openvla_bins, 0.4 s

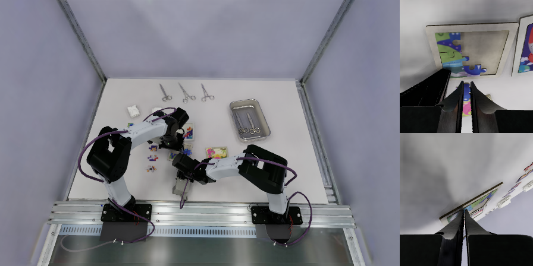R -81 131 1005, -45 6 89, -85 -33 -41, 0. L -89 79 998, -1 44 90, 20 -88 44, 7. Camera 942, 0 -52 -86

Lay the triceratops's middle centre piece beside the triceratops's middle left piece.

127 134 124 129 129 127 0 127 128 128 128 128 128 0
